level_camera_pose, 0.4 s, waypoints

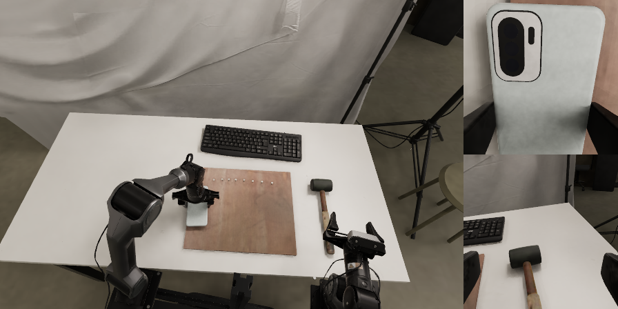R 360 745 265, 23 23 95, 96 8 -25, 100. L -118 914 391, -2 100 -5, 100 2 3, 75. Camera 946, 1 83 56, 100 -1 0
R590686316523523595596508475100 L470728348498600495600502503075

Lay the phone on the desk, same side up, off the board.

L453726362499600499600501508060
